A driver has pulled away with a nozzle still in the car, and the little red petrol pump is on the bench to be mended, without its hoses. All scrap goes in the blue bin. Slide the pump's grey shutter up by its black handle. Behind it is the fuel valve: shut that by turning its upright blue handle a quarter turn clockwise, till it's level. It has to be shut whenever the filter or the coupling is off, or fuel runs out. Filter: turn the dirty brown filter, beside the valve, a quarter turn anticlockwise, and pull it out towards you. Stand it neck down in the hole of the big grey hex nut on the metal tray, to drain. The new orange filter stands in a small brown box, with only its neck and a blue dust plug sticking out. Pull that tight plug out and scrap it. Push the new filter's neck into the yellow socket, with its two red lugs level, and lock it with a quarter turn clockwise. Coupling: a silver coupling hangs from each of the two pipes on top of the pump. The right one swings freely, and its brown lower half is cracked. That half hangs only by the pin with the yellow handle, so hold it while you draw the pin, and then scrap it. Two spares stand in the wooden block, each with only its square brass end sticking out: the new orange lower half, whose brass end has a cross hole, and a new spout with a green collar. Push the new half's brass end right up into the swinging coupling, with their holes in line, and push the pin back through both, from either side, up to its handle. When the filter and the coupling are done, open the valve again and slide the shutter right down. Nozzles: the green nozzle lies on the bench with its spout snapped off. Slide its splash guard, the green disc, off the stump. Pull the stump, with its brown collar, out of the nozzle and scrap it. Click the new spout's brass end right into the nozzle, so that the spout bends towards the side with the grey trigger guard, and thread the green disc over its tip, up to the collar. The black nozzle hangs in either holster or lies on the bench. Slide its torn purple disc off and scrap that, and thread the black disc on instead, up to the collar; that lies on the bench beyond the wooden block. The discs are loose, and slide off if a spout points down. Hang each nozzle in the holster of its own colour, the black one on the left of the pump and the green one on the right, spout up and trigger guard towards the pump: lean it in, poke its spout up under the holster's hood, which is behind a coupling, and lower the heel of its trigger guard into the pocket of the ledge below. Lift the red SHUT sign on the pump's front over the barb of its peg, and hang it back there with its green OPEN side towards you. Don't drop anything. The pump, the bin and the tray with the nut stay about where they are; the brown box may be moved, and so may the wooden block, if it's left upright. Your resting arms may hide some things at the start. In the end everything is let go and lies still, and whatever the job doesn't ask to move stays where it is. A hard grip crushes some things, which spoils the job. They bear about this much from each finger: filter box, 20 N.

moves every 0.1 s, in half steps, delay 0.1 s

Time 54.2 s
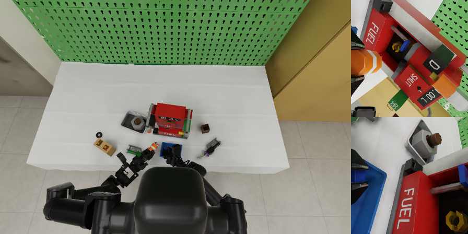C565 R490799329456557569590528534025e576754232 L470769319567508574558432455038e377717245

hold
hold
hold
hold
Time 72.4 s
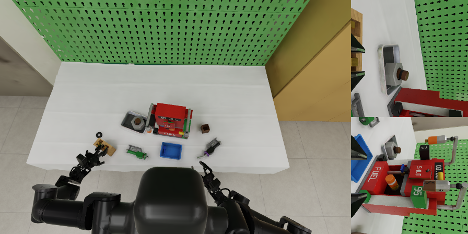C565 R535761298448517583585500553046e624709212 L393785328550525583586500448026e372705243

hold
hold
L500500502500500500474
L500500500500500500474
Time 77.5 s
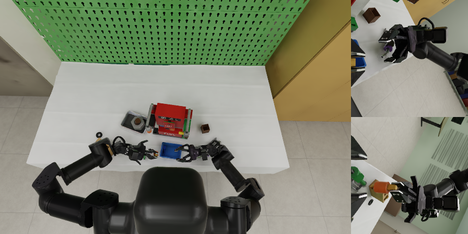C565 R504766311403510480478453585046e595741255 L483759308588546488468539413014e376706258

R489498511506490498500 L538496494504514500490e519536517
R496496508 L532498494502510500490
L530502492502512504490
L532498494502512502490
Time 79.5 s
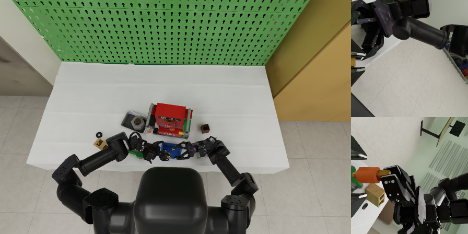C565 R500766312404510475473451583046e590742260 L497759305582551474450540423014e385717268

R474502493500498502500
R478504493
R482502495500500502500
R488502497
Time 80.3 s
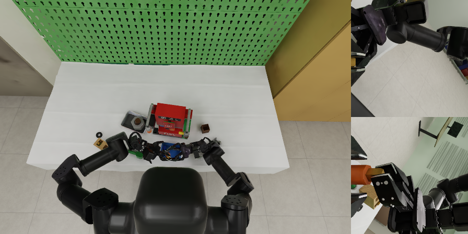C565 R493767311404509474473450583046e586744261 L497759305582551474450540423014e385717268

R494502496
hold
hold
hold
R500502498498500500460
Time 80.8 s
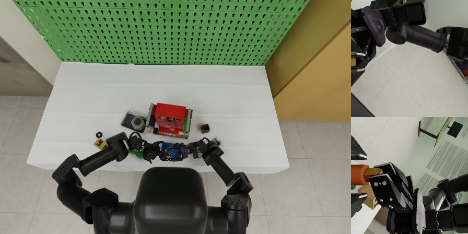C565 R493767310404509474473450583046e586744261 L497759305582551474450540423014e385717268

R500500498498498500460
R500500500500498500467
R500500500500500500473
R500498500500500500473
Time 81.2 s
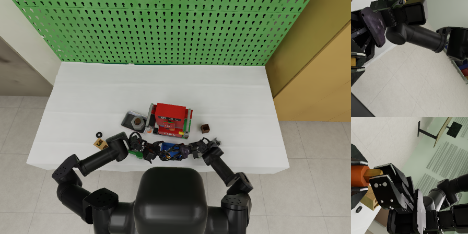C565 R493767310404509474473451583028e586744261 L497759305582551474450540423014e385717268

R500498500500500500473
hold
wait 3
L500500500500500500520
L500500500500500500520
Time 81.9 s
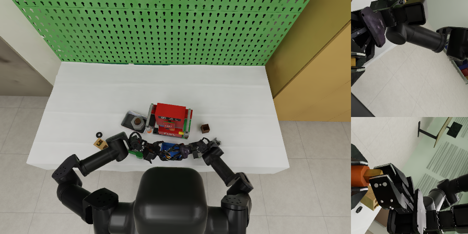C565 R492767310404509474473451583028e586744261 L497759305582551474450540423016e384716268

L476484509500500500517
L451468515500500500505
L437462525
L459478518
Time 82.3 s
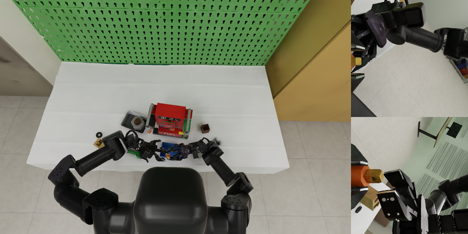C565 R492767310404509473473451583028e586744261 L490754307582551473450540423033e382714267

L485494509
R520514505501504484490
R538526510504508468490
R547530512504508462490
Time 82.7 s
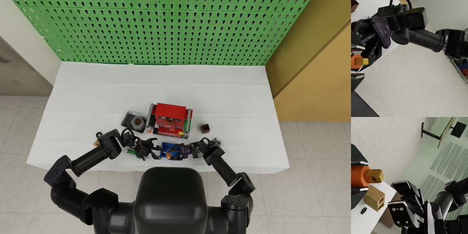C565 R496770311405520477470454583028e591742260 L488754308582551474450540423033e381712266

R548528510504506462490
R548528510504508460490
R547526512506508460490
R545526512506508462490
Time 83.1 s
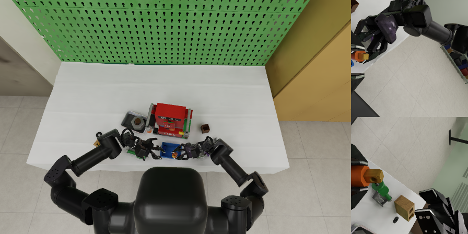C565 R505777313413546483463462585028e602735258 L488754308582551474450540423033e381712266

R545526512504508462490
R545526512504506462490
R546526510504506460490
R546526510504508460490
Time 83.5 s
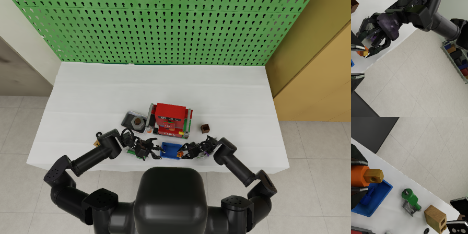C565 R515783316429569489459471586028e608730257 L488754308582551474450540423033e381712266

R546524510504508462490
R545526512504506462490
R545526512504506462490
R545524518504508462490
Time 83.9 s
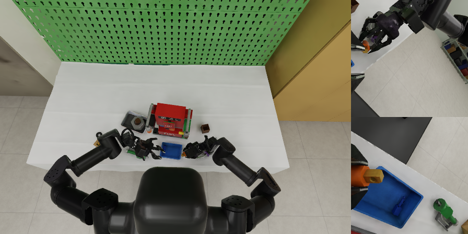C565 R525789319451587495457481588028e609727259 L488754308582551474450540423033e381712266

R545524524504508462490
R542524536504506462490
R540524542502506462490
R541522550504508462490
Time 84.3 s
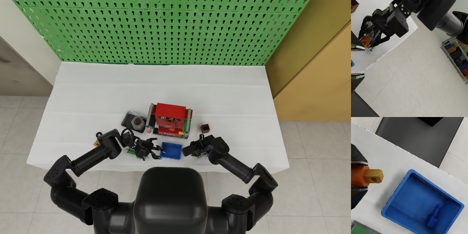C565 R535795325477597498459492591028e606727265 L488754308582551474450540423033e381712266

R539522556504508464490
R524514539503504478490
R518514531503504482490
R524524533501506478490
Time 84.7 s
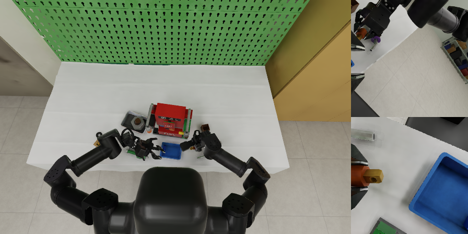C565 R541800333497600501462498592028e601728271 L488754308582551474450540423033e381712266

R515530525501502486490
R507530512500500494490
R504540504
R500548502
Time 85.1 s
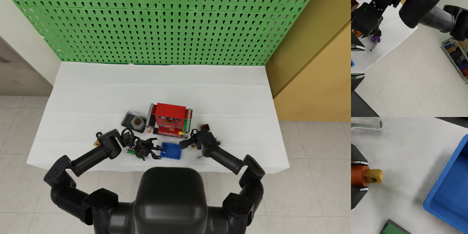C565 R544806337503600501463500593028e597729274 L488754308582551474450540423033e381712266

R500532496
R500510496
hold
hold
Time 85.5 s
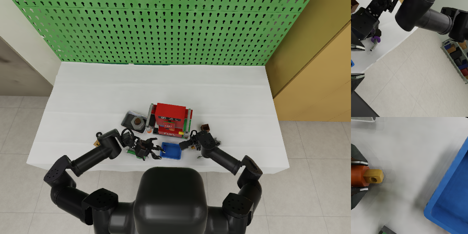C565 R544810337503600501463500593028e595730274 L488754308582551474450540423033e381712266

R498500500502500500516
R498500500502500500516
R500500500500500500514
hold
hold
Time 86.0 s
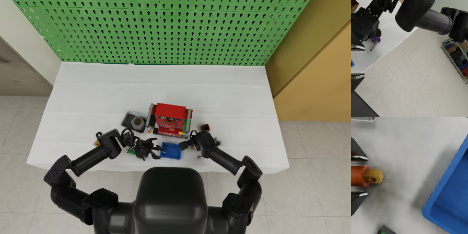C565 R544810337503600501463500593043e596730274 L488754308582551474450540423033e381712266

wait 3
R500478500
R500460500
R502458504
R502476504
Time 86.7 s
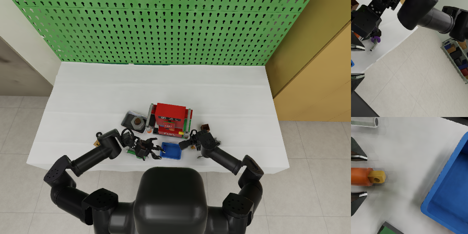C565 R543804336503600501462500593043e597729274 L488754308582551474450540423033e381712266

R502480502
R504478500
R504478502
R504482502
